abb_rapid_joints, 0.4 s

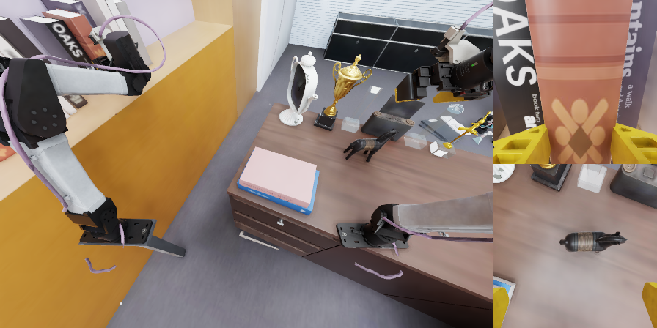R joints -13 76 98 -83 -5 -11, 275 -449 306, 49 -1 -87, -1 -100 1, 94. L joints -7 111 80 32 -69 1, 504 496 289, 47 88 1, 88 -47 0, 39. Camera -107 -6 545, 57 0 -82, 2 -100 1
T_ROB_R: MoveAbsJ [-12.8,76.3,98.0,-82.7,-5.2,-11.4], vmax, fine, tool0;
T_ROB_R: g_MoveTo 94.3;
T_ROB_L: MoveAbsJ [-6.7,110.6,80.0,32.2,-68.7,1.1], vmax, fine, tool0;
T_ROB_L: g_MoveTo 39.3;

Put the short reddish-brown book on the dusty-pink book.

T_ROB_R: g_MoveTo 94.4;
T_ROB_L: MoveAbsJ [-6.9,109.1,78.7,29.4,-69.4,-0.5], vmax, fine, tool0;
T_ROB_L: g_MoveTo 61.1;
